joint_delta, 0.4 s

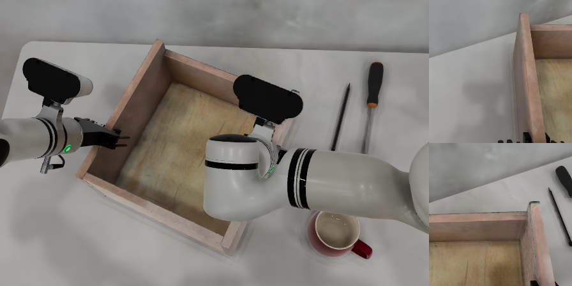R joints 95 108 -154 -59 -113 -76 -71, 416 -23 134, 39 -17 -91, -42 -91 -1, 16. L joints -45 -62 142 81 -82 -42 -9, 451 277 139, 39 -17 -90, -42 -91 -1, 15. Camera 162 7 861, 34 9 -94, 2 -100 -9

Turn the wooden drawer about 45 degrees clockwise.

R567577533596532417616484 L444408429231313405906485
